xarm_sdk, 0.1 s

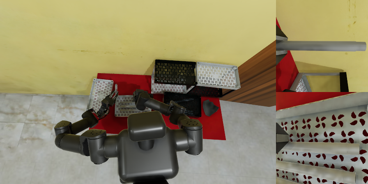R 362 54 34, 2 34 -94, -100 9 1, 0. L 404 190 172, 81 -57 -14, -59 -80 -10, 17. Camera 25 26 1290, 31 -2 -95, -9 -100 -1
right.set_servo_cartesian([362.2, 53.9, 33.7, 179.3, 20.2, -95.2])
right.set_gripper_position(0)
left.set_servo_cartesian([403.8, 190.4, 172.2, -144.1, -79.8, -71.6])
left.set_gripper_position(137)

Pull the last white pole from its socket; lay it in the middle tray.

right.set_servo_cartesian([362.5, 49.4, 48.5, 179.7, 20.3, -94.9])
left.set_servo_cartesian([401.3, 182.3, 168.6, -145.3, -74.2, -71.0])
left.set_gripper_position(0)
